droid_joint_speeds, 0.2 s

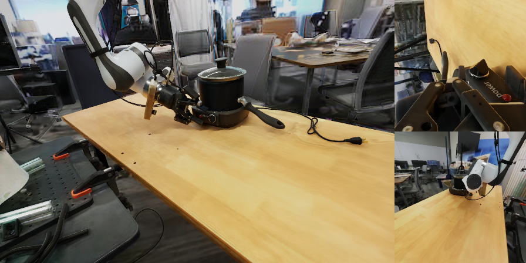R joints 40 41 -24 -123 -81 129 72, 559 -44 58, 38 -82 -42, -12 41 -90, 55. Camera 148 -569 337, 53 72 -45, 78 -62 -9

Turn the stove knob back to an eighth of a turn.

[0.00, 0.00, -0.01, 0.00, -0.01, 0.02, 0.02, 0.38]
